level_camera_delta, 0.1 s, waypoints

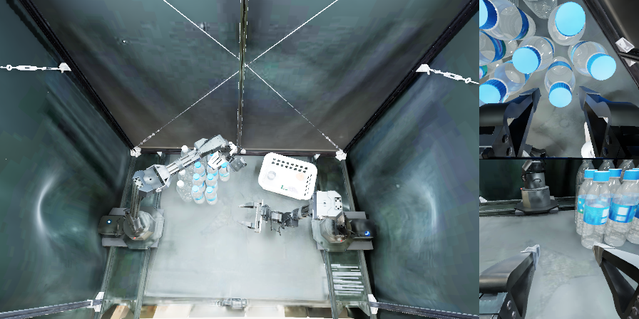R 22 1150 283, -99 1 13, 13 -1 99, 63. L -61 1077 513, 1 100 0, 65 0 76, 47. Camera 1252, 2 90 45, 100 -2 0

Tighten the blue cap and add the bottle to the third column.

R500500500500500500501 L502471483501500500501
